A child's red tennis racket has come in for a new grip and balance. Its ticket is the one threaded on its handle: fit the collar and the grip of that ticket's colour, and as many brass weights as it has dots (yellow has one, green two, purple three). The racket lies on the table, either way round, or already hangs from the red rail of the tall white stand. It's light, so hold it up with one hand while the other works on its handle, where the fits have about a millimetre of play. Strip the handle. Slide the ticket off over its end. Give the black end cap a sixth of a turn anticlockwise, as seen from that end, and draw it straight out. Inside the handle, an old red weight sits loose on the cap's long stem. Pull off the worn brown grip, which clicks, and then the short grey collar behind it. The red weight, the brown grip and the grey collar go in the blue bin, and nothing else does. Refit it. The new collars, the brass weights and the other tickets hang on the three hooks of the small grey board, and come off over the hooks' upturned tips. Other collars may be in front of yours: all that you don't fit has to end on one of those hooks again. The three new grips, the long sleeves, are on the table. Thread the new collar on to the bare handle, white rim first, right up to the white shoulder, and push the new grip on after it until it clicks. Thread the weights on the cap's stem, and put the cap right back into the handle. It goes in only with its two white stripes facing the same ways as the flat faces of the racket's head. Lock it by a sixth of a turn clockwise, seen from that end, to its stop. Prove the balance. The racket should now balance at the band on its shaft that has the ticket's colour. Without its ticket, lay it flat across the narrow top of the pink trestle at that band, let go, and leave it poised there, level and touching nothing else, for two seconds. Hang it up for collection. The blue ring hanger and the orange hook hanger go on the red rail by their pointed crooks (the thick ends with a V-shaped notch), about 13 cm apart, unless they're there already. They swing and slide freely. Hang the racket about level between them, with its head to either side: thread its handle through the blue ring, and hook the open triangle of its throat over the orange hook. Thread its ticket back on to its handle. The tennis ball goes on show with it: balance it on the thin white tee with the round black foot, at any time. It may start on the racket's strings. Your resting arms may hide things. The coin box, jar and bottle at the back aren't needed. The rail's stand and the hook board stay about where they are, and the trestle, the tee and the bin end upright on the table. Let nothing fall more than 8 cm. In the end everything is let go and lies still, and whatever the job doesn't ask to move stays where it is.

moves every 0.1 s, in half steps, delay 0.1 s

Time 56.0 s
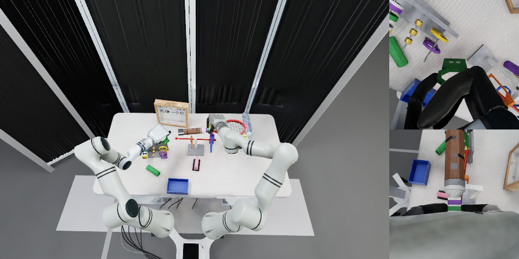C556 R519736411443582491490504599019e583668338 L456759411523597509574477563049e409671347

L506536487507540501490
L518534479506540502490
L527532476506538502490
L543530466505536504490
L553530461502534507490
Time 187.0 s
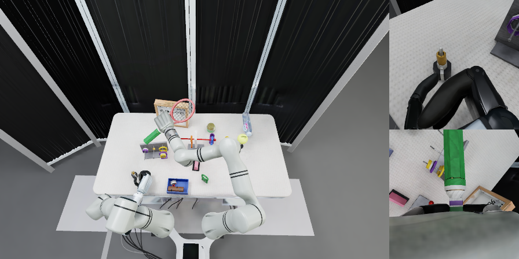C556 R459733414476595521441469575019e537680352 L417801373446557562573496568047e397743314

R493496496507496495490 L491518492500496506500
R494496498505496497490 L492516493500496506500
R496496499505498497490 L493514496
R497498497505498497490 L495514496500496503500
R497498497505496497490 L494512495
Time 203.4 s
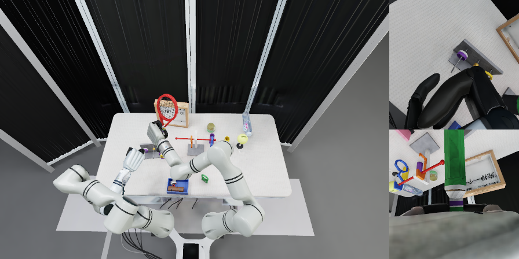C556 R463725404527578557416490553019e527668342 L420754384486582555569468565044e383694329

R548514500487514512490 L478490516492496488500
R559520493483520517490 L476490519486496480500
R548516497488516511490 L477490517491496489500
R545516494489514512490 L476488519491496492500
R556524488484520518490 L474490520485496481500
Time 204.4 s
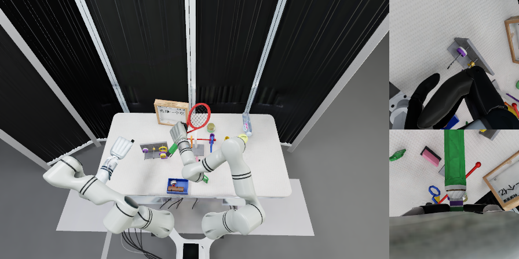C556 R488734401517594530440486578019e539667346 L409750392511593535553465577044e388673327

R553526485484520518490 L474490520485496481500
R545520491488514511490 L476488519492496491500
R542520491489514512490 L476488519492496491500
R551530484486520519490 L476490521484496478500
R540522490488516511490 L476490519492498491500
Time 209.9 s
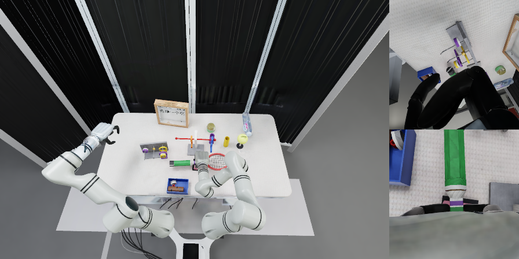C556 R502799392450586504497494600019e550720354 L393744404551586506529476593044e393663326

hold
hold
hold
hold
R500494500500500500517
R500490500500500500517
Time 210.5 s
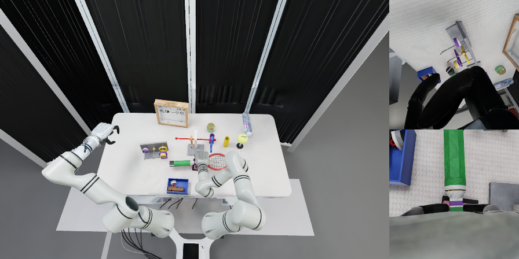C556 R502799392450586504497494600023e550720354 L393744404551586506529476593044e393663326

R500482500500500500523
R500476503500500500519
R499484504500500500510
R497492503500500500505
R497496500
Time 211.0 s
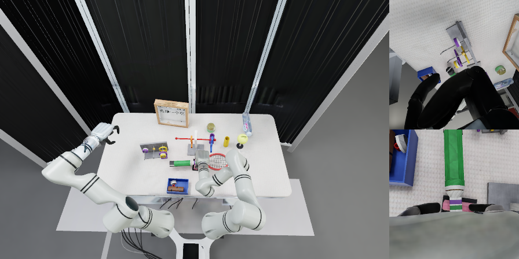C556 R502796392450586503498495600044e551718355 L393744404551586506529476593044e393663326

R497496500
hold
R499498502
hold
hold
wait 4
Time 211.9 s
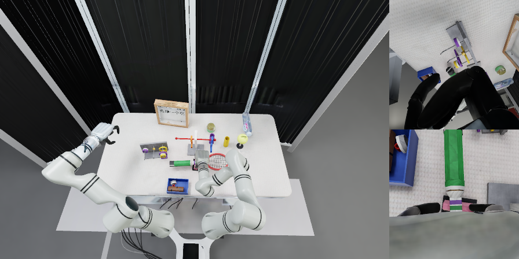C556 R502796392450586503498495600045e551718355 L393744404551586506529476593044e393663326

hold
hold
hold
hold
hold
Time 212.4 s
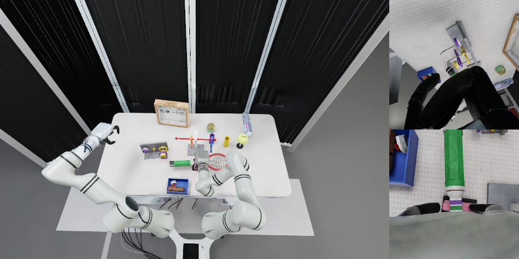C556 R502796392450586503498495600045e551718355 L393744404551586506529476593044e393663326

hold
hold
hold
hold
hold
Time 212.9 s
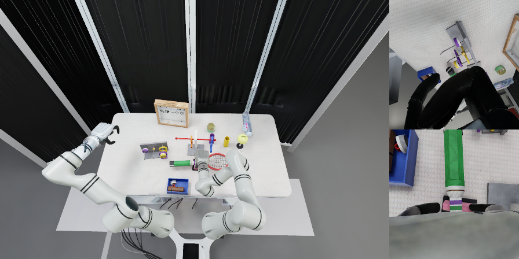C556 R502796392450586503498495600045e551718355 L393744404551586506529476593044e393663326

hold
hold
hold
hold
hold
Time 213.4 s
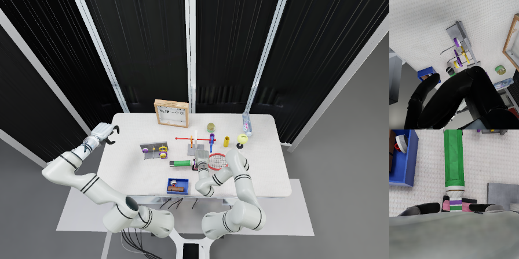C556 R502796392450586503498495600045e551718355 L393744404551586506529476593044e393663326

hold
hold
hold
hold
R500506500501500498486
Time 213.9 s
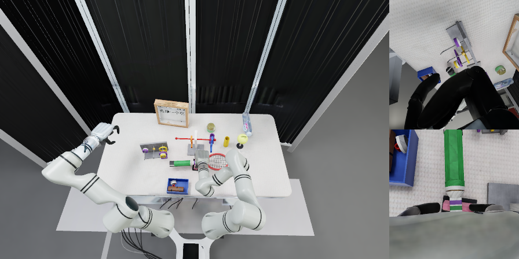C556 R502796392450586503498495600045e551718355 L393744404551586506529476593044e393663326

R500512500501500498486
R500516497500500500495
R501516498
R501516498
R501510498498500499465
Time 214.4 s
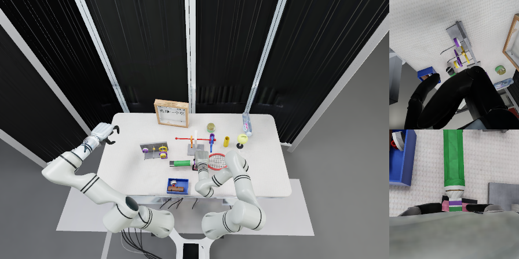C556 R502798392450586504497494600037e550720354 L393744404551586506529476593044e393663326

R501504498498500499465
R501502498500500500485
R501502498500500500485
R501502498500500500485
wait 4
R515478492490500499490
R527454484482500500490
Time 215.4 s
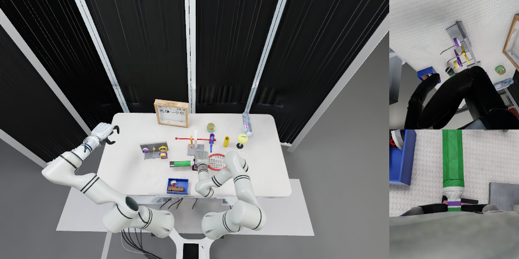C556 R502799391450587502497496600019e552719354 L393744404551586506529476593045e393663326

R534440485475504502490
R537444479467504501490
R543430479467508508490
R547414483470514513490
R549410487471518515490
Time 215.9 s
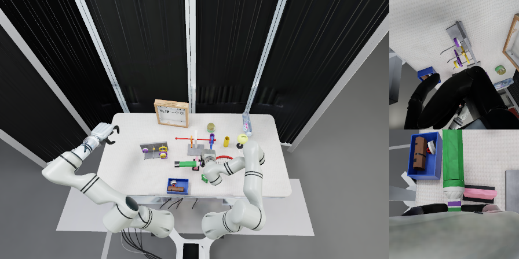C556 R512784385448583480500523597019e567698355 L393744404551586506529476593045e393663326

R546410484470518516490
R541416483471520518490
R536422486474522517490
R520438489477526517490
R508448491481530518490
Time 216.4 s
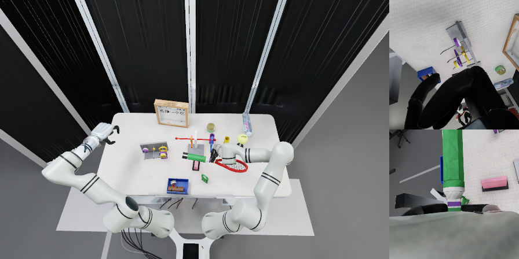C556 R524764380434569471512548587019e585676342 L393744404551586506529476593045e393663326

R501460490483528517490
R498468493485530514490
R494476495487532512490
R488478495488532514490
R483482496490532515490
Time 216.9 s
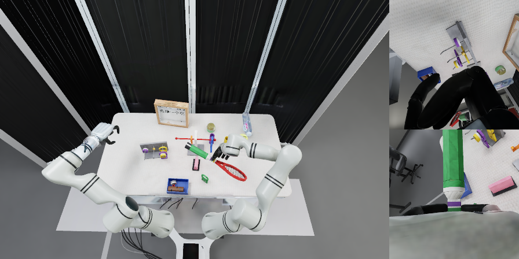C556 R524756378418555483527563573019e587672338 L393744404551586506529476593045e393663326

R480486496491530513490
R479490497491530511490
R476492497491532511490
R473494495492532512490
R473496495492530512490
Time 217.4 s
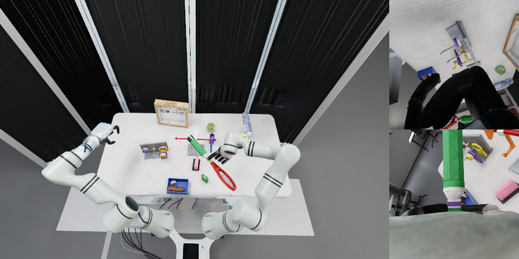C556 R519753377410544506540573555019e585671339 L393744404551586506529476593045e393663326

R473498495492530509490
R471500496492532509490
R471500496494530510490
R471500496494530510490
R470500495492532509490
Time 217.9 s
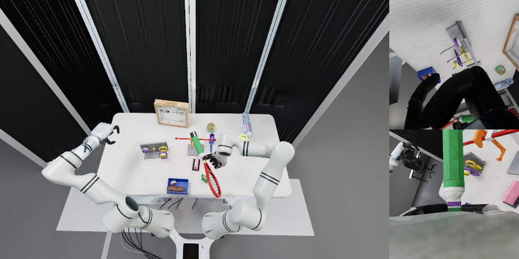C556 R512753376412536532547581536019e580672342 L393744404551586506529476593045e393663326

R468500494491532511490
R470498495492530512490
R471498496494530510490
R469498496494530510490
R469500496492530512490
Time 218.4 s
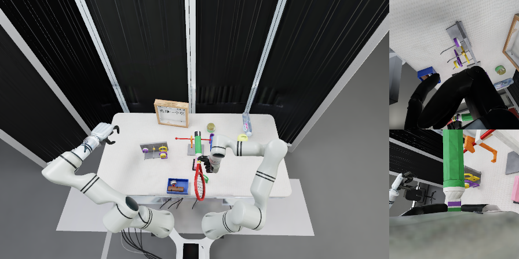C556 R506754375423532556547587514019e575673346 L393744404551586506529476593045e393663326

R470500495492532512490
R470500495494532510490
R469500496494530510490
R467500498492530512490
R469502499492532512490
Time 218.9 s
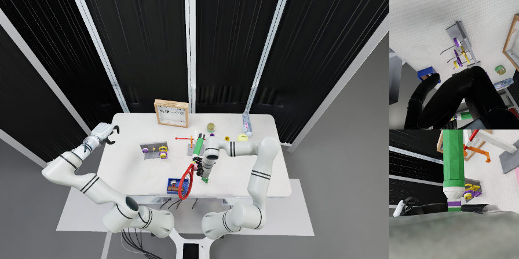C556 R499754375441530575539592494019e569674349 L393744404551586506529476593045e393663326

R467502501495532512490
R468504504495530512490
R468506504495530512490
R469510508495532512490
R468512509495530512490
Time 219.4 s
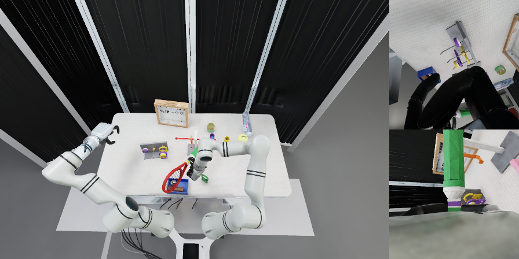C556 R493756375465531589525594477019e562676351 L393744404551586506529476593045e393663326

R469516518497532513490
R469520521498532511490
R469528529499532513490
R470536535502532513490
R473542543504526511490
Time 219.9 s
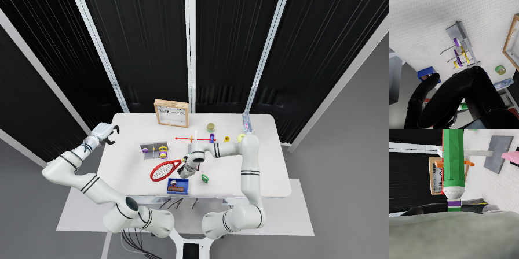C556 R486763381493531595505595469019e555681354 L393744404551586506529476593045e393663326

R475546547505522510490
R482544545505522507490
R484542542505518507490
R484536539505516507490
R490532536505514504490
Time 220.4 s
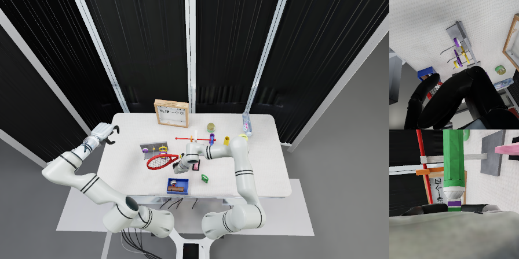C556 R482775392511528595492596472019e548691356 L393744404551586506529476593045e393663326

R492526527503512503490
R492520522503508503490
R498512517504504501490
R507508514503504500490
R508506512
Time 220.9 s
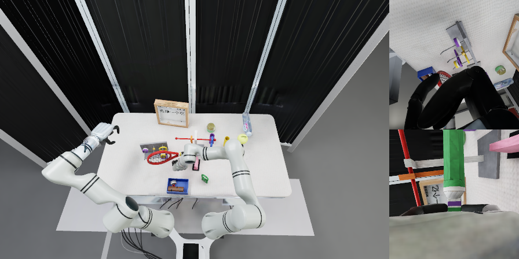C556 R482781398519526595488596476019e544696357 L393744404551586506529476593045e393663326

R506504511501504498490
R506504511
R506504511503502497490
R508504509
R503502505
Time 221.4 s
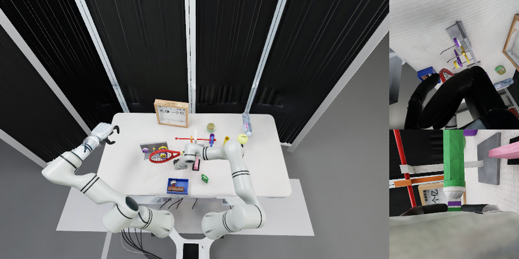C556 R484783400522525594489597476019e544698357 L393744404551586506529476593045e393663326

R499498504
R497498503
hold
hold
R499498502
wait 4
R503496503
R505496504503500500490
R512498505
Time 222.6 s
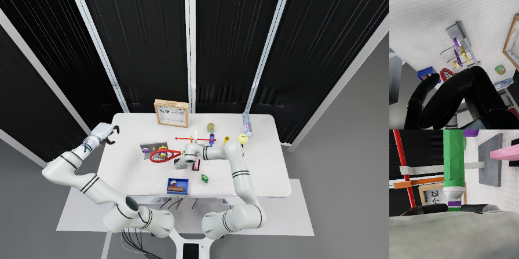C556 R485783401522525594489597477019e544698357 L393744404551586506529476593045e393663326

R519502506498498499490
R525502508
R522502506
R516502503
R513502503498500499490
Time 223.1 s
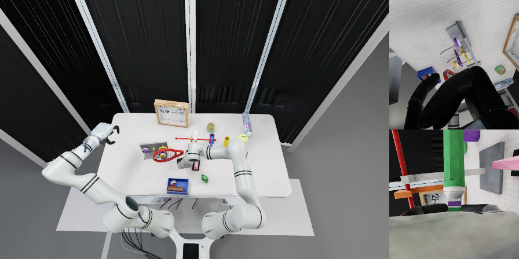C556 R489783402522525594490597477019e548698357 L393744404551586506529476593045e393663326

R514502505
R516502506
R512500505
R504500501
hold
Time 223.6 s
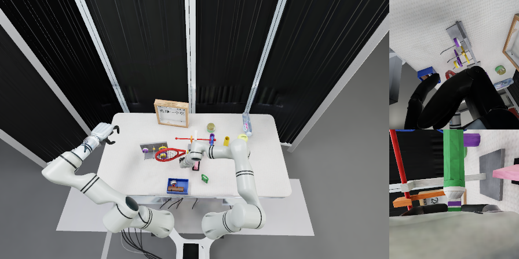C556 R492784404523525594490597476019e551698357 L393744404551586506529476593045e393663326

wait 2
R519504506494500498490
R538508512490500496490
R551508515488504495490
R548508512488504495490
R545508515493510496490
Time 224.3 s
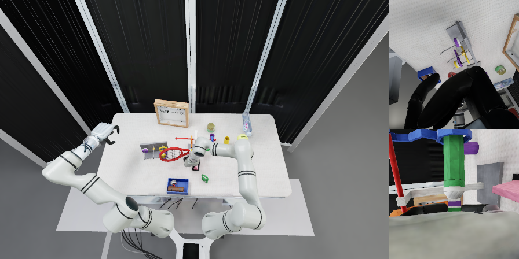C556 R499785406522531593494595470019e554699357 L393744404551586506529476593045e393663326

R545510518495516496490
R538508520498518496490
R532508518500518497490
R519506511500514497490
R509504511500518497490
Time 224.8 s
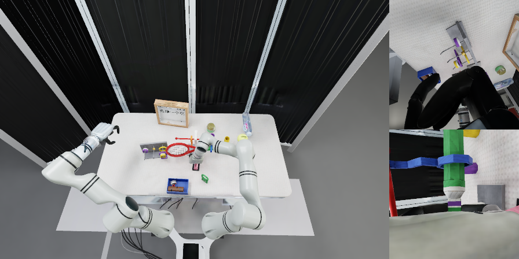C556 R509787410535532588492595469019e555700357 L393744404551586506529476593045e393663326

R499502513500524500490
R497504513500522497490
R498508511500520494490
R496506502500510494490
R498508496500502494490
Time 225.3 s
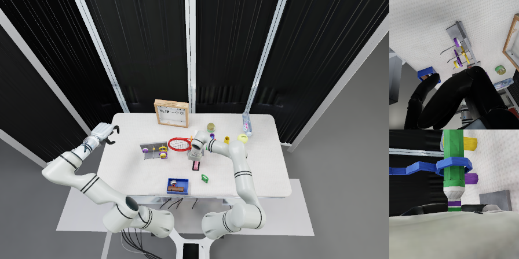C556 R510788414552531580489595471019e548702357 L393744404551586506529476593045e393663326

R504512498499500489490
R506514500501500487490
R501510498499500492490
R501504498
hold
